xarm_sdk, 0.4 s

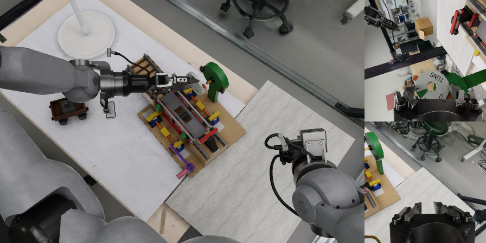R 469 -5 246, 55 29 -78, 67 -71 21, 24. L 440 290 219, 70 -68 -20, 5 34 -94, 70. Camera 91 35 1016, 29 24 -93, 64 -77 0
right.set_servo_cartesian([468.9, -4.6, 245.6, 165.0, -35.9, 52.3])
right.set_gripper_position(236)
left.set_servo_cartesian([440.1, 290.3, 219.3, -102.2, 16.0, -137.5])
left.set_gripper_position(675)

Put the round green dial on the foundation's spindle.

right.set_servo_cartesian([468.8, -4.5, 245.6, 165.0, -36.0, 52.2])
right.set_gripper_position(239)
left.set_servo_cartesian([443.3, 291.3, 176.7, -102.0, 16.2, -137.2])
left.set_gripper_position(273)
